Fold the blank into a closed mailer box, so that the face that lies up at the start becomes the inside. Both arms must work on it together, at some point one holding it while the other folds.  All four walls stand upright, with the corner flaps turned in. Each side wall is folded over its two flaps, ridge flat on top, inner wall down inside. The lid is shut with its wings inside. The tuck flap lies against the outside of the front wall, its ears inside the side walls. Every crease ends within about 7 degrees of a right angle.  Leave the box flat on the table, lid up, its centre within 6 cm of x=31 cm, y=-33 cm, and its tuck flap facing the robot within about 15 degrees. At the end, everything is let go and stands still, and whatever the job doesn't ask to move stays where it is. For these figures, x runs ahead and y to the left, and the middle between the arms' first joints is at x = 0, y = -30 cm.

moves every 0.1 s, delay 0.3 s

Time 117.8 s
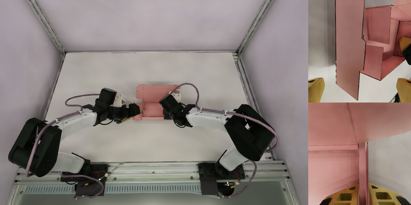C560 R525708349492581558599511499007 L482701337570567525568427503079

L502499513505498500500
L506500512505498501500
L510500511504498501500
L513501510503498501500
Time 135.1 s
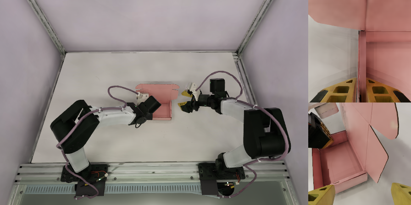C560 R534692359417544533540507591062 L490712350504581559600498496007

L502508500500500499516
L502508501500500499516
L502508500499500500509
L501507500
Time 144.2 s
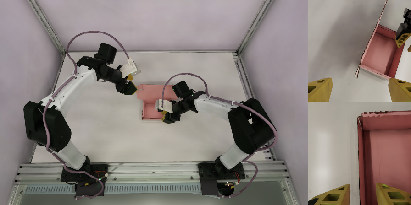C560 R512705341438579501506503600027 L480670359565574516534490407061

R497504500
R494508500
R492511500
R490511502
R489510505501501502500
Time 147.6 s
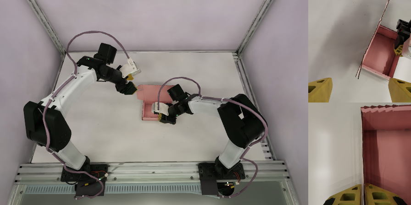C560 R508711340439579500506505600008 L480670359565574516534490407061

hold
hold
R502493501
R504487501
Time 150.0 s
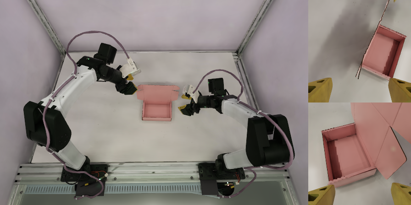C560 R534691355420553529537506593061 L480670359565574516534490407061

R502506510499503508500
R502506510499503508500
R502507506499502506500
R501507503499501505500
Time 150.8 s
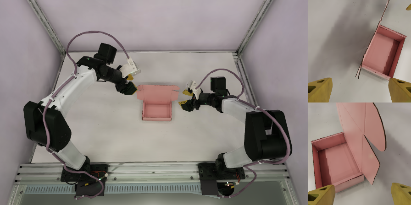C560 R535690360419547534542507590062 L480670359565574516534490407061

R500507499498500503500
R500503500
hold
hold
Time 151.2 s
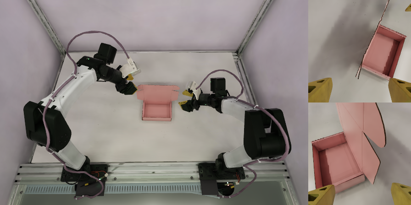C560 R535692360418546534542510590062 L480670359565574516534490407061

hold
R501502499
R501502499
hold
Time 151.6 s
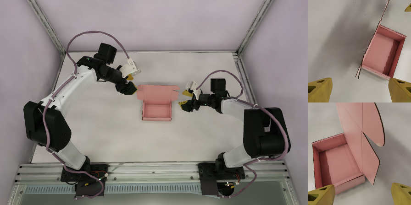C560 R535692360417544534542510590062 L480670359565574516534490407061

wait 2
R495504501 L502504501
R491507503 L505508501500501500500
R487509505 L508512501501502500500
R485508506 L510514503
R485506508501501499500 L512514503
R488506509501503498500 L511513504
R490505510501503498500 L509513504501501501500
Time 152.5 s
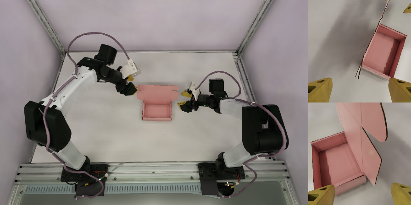C560 R532695360416544532541513590062 L481672359565574515534490406061

R494503509502503497500 L507511505
R494503509502503497500 L507512504
R494503509502503497500 L507514504
R492504509502503498500 L507517504
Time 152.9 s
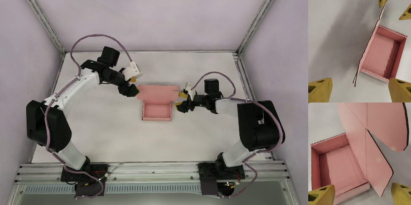C560 R529696361416544531540514590062 L483673359566574516532491406061

R492504510502503498500 L507517504498500501500
R495501509503503498500 L505515504
R497500508503503497500 L504512504
R498498507503503497500 L504510503
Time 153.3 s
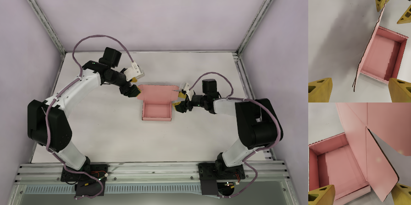C560 R527698361416544531541515590062 L484675359566574516531492405061

R498499507503502497500 L504510502
R498498506503502498495 L503510502498500501495
R498498506503502498495 L503509502499500501495
R499498506503502498495 L501506501499500501490
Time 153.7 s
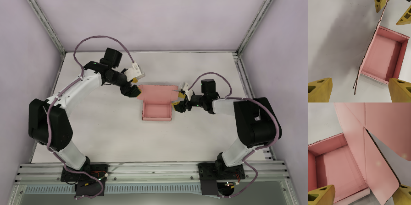C560 R527698362416545531541515590062 L485676359566574516531492405061

R499498505502502499495 L500502501500500501490
R500498504501501499495 L500500501500500500490
R500498502501500500495 L500500500500500500490
R500498501501500500495 L500499500500500500490
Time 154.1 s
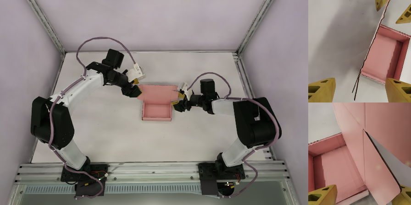C560 R526698363417545533543513589056 L485678360565574514531491405051

R500498501501500500495 L500499500500500500490
R499498501501500500495 L500499500500500500490
R499497501501500500495 L500499500500500500490
R499497501501499500495 L500499500500500500490
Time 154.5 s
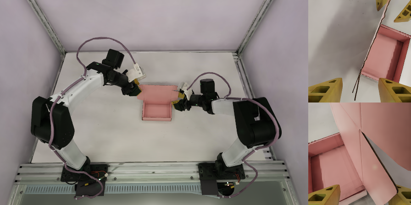C560 R527699363418546534544512589049 L485678360565574514531491405036

R500498501501500500495 L500499500500500500490
R500498501501500500495 L500499500500500500490
R500498501500500500495 L500499500500500500490
R500498501501500500495 L500499500500500500492
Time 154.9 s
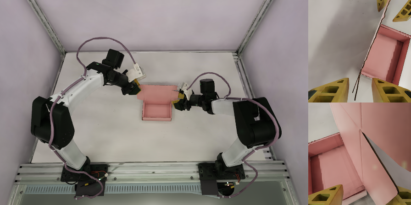C560 R527699363418546534544512589042 L485678360565574514531491405022

R500498501501500500495 L500499500500500500494
R500498501500500500495 L500499500500500500495
R500498501500500500495
R500498501500500500495
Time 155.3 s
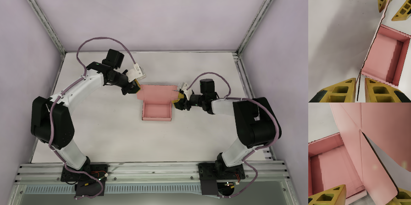C560 R527699363418546534544512589034 L485678360565574514531491405004

R500499500500500500495
R500500499500500500495
R500500499500500500495
R500500499500500500495
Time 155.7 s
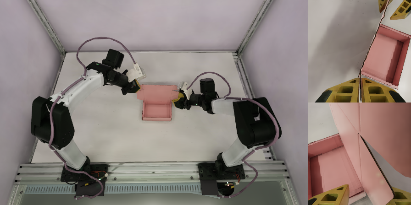C560 R526698364418546534544511589029 L485678360565574514531491405000

R500500499500500500495
R500500499500500500495
R500500499500500500495
R500500499500500500495
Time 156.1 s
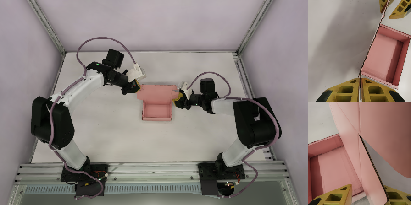C560 R526698364418546534544511589021 L485678360565574514531491405000

R500500499500500500495
R500500499500500500495
R500500499500500500495
R500500499500500500495
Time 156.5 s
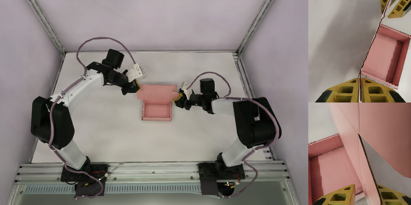C560 R526698364418546534544511589014 L485678360565574514531491405000

R500500499500500500495
R500500499500500500495
hold
hold
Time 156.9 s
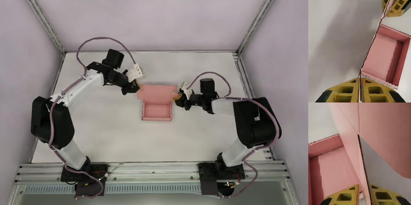C560 R526698364418546534544511589003 L485678360565575514531491405000

hold
hold
hold
R501501499499500500508
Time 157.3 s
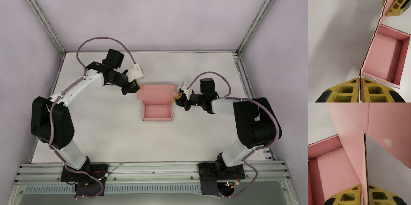C560 R526698364418546535544511589002 L485678360565575514531491405000

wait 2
R500501499499503500500 L500500500500497500500
R500501499499506500500 L500500500500493500500
R500501499499511499500 L500500499501488501500
R499500500500516498500 L500499498502484501500
R499500502500519498500 L500499496502481501500
R499500503501520498500 L499499496502480501500
R499500505501521498500 L500499498502479500500
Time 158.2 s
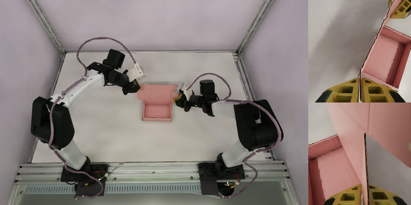C560 R527698362421547540551512585002 L486678360563575519539490409000

R499500505501521498500 L500499498502479500500
R500500506501521498500 L500499498502479500500
R500500505501521498500 L500499497503479500500
R500500505501521498500 L501499497503479500500
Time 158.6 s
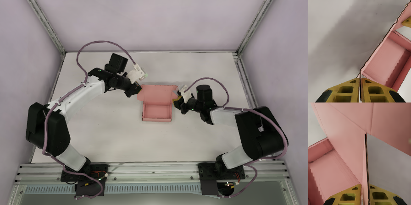C560 R526698361432549554567511574002 L487678359556577530557491418000

R500501504501521498500 L501499497503479500500
R500501504501521498500 L501499497503479500500
R501501504502521498500 L501499497503480500500
R501501503502521497500 L501499496503480500500
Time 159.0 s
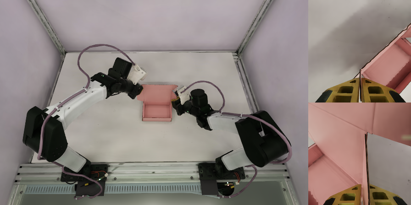C560 R526698361443551565579509561002 L487678359548578540571492430000

R501501502501521497500 L501499496503480500500
R501501502501521497500 L501500496502480500500
R501500503501521497500 L501500496502480500500
R500500505500521497500 L501500497502480500500
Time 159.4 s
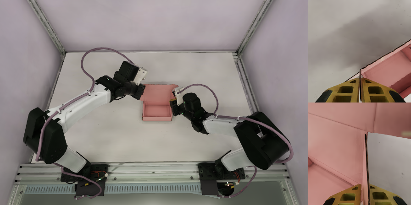C560 R526698360459551575589507544002 L489678360537578550584494447000

R500500507500522497500 L501500499501480500500
R500500508500522497500 L501499501501479500500
R499500507500522497500 L502500501501479500500
R500500507500522496500 L502500501502479501500
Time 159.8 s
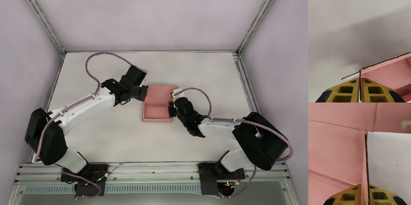C560 R526698359476552582597505525002 L490678359525578557594496466000

R500501506500522496500 L502500500502479501500
R500501506501520497500 L501500501502481500500
R499501504501517497500 L500500500502484500500
R500501503501512497500 L500500500501489500500
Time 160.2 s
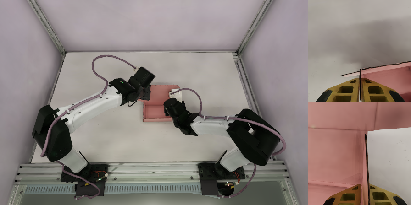C560 R525697359492553585600503507002 L491678360513578561598497483000

R500501503501508497500 L500500500501493500500
R500501504501505498500 L500500501502496500500
R500501505501504498500 L499500501502497501500
R499500505501503498500 L499499502502498501500
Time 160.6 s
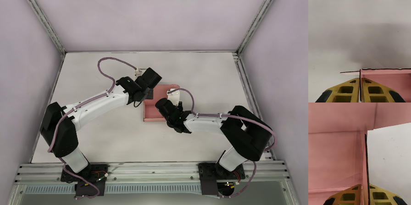C560 R525697359504553585600502494002 L491678360504578562600497496000

R499500505501503498500 L499499502502498501500
R499500504501502498500 L499499502
R500501502
hold
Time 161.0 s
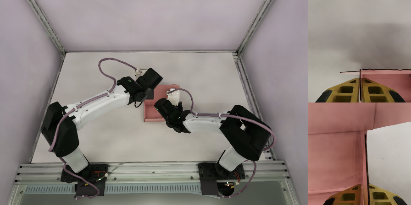C560 R525697359506553585600501492002 L492678360503578562600497499000

hold
hold
hold
R501500500500498499500
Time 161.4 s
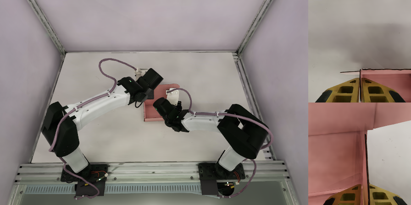C560 R525697360508552585600501490002 L491678360502578563600497500000

R501500500500496500500 L500500501501498501500
R501500500500493500500 L500500501501497501500
R501501499499491500500 L500500500501496501500
R501502498499492500500
R500501497499492501500 L500500498
R499501496498493501500 L499500498
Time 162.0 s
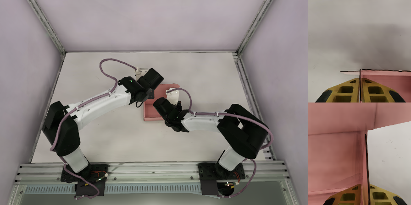C560 R525697360507551586600501491002 L491678361501577564600497502000

R500500496498494501500 L499500498
R500501496498494501525 L499500498499501500526
R499501496499495501525 L500500498499501500526
R499500499500498502515 L499500498499501500516
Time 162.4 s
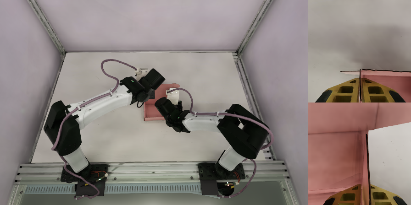C560 R525697361505551586600500494002 L492678361499577564600498504000

R500497501501501503500
R500496503501502503500
R501496502501502503500
R501494496501502502500 L499492499
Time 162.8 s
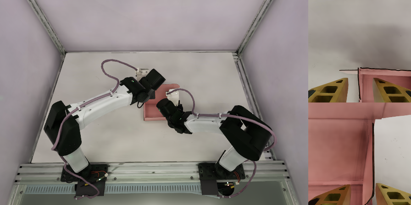C560 R525699359501553585600498500026 L492678361499577564600498504025

R501491490 L499484498
R501490485 L499478498
R503495483 L499479497
R506501482498502496500 L498484495
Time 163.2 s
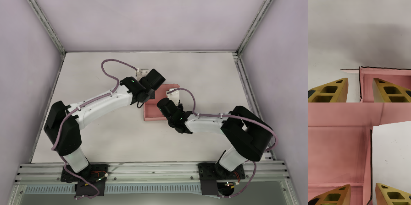C560 R525696359499552586600502500026 L492677361499577564600499503025

R509506486497503494500 L498490495
R511506488497504494500 L499490496
R510505488498504494500 L499489496
R509503488498503494500 L500488496
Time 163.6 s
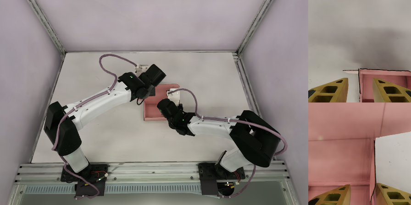C560 R523692357496550586600506502026 L492672361499577564600498503025

R509502487499503495500 L500488496
R510502488499503494500 L501488496
R510504489499504494500 L501490497
R510505492499504494500 L501493497
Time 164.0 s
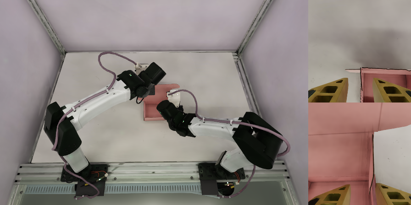C560 R523692354496551586600506501026 L491669360499577564600499503025

R510506493498504494500 L500497497
R510506495499503494500 L500497497
R509505495499503494500 L501497498
R508504495499503494500 L501497498
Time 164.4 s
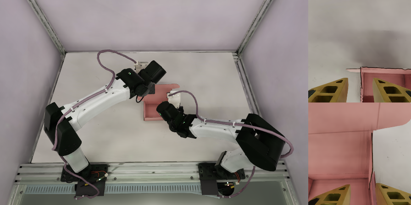C560 R523691353496551586600506501026 L491667360499577563600499503025

R507504496499503495500 L501497498
R505503497499502497500 L501497499
R503501499 L501497499
L501497499
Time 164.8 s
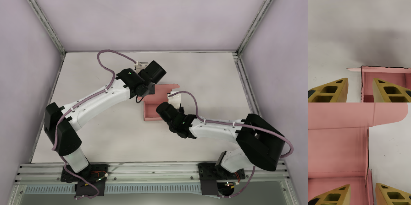C560 R524692352499552585600503500026 L491667360499577563600499503025

L500497499
R498499501 L500497499
R498499501 L500497500
R498499501 L500497500
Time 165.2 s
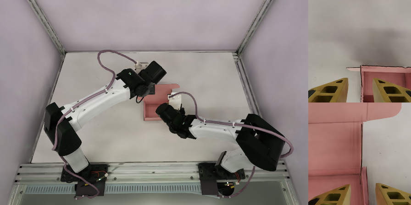C560 R526693351502553585600501498026 L492667360499577563600499502025

R498499501 L500497500
R498499501 L500498500
R498499501
R498499501
R498499501
R498499501
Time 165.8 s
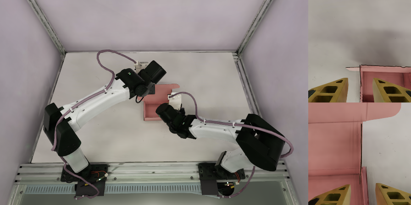C560 R526693351502553585600501498026 L492666359500577564600498503025

R498499501
R498499501
R498499501
R498499501
R498499501
R498499501
R505496499 L491501497
R512493498 L483503493
R518491496498492499500 L476505490502507498500
R522492493495484498500 L474508490503515496500
R526498491492477495536 L476509495505521495536
R521503490490472493536 L482507501507525493536
R513505491489469492519 L489511502508528492519
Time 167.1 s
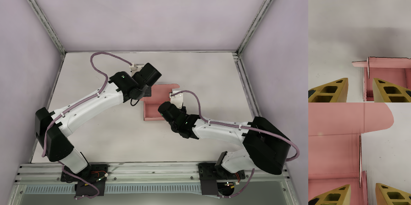C560 R527688352498551586600504500026 L487666355503577564600496500025

R508507491487466491500 L493515502508530492500
R502507493487465491500 L498519503509531492500
R496501496487464493500 L502520505510531491500
R488491500489463496500 L506521505511532491500
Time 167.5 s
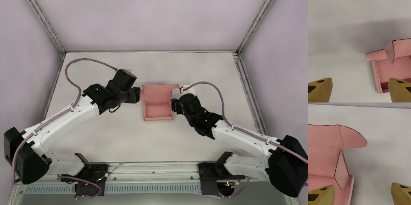C560 R537682354482555582598502521061 L476669350522574563597489478061

R484488502490463498500 L507520505511533490500
R484495500488463497500 L509519505512533489500
R485498498487464497500 L510517506513533489500
R487497497487465498500 L515517507514534489500
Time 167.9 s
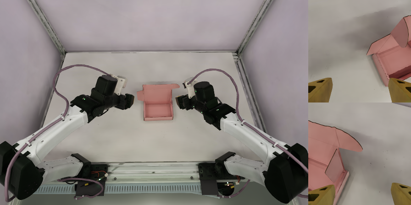C560 R539677359466563570589498545061 L471678349542570558588483456061

R488495497487465499500 L518519510514534489500
R489496494487467499500 L520521511512533490500
R490499491488470500500 L519518509511529491500
R492501487488474500500 L518512507511525491500
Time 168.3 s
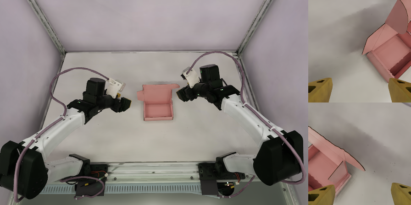C560 R537673364453569555576499566061 L471683350560562550575479437061

R494505484489480501500 L514505505510519492500
R495505485490484502500 L511503506509516493500
R495505486490486503500 L508502507508514494500
R496502490490486503500 L507504509507513494500
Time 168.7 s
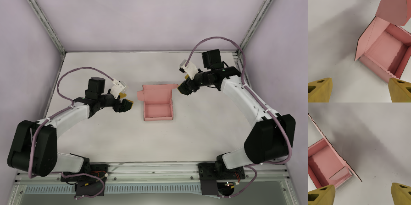C560 R536670368445574539558500581061 L475689352574556537557478421061

R496501493491487503500 L507504509507513494500
R496501492491487503500 L507504509507513494500
R496502490490488503500 L507504508507512494500
R497504488491491504500 L504502506506509495500
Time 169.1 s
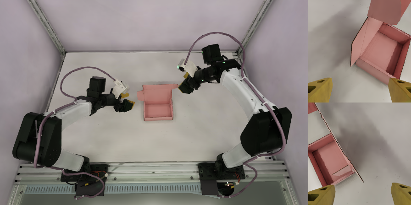C560 R535668369442576529548502588061 L477691352580551530546478414061

R497506487491493504500 L502501504505507496500
R498507486491495504500 L501500504505505496500
R497506488492496504500 L501501504504504497500
R497505490493497505500 L500502504503504497500
